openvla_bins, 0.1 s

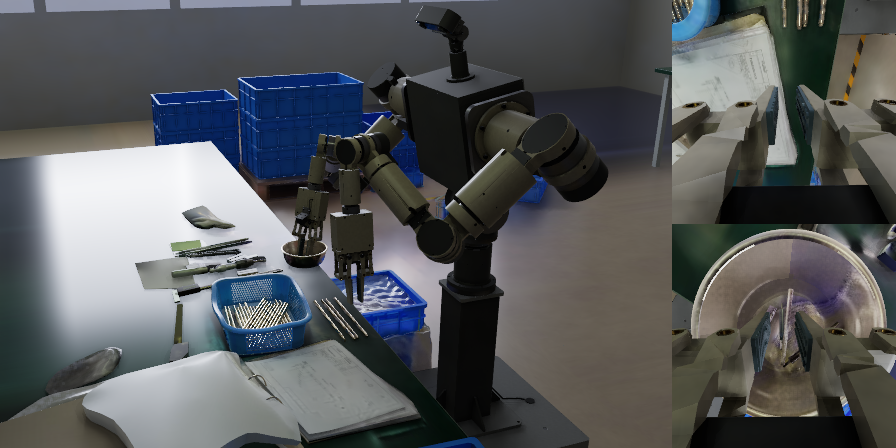R -89 82 2147, -15 98 13, -81 -20 55, 21. L 41 154 1626, 5 97 22, 94 -12 32, 15. Camera 845, 0 -94 -34

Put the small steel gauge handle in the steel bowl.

128 128 128 128 128 128 76 128 128 128 128 128 128 48
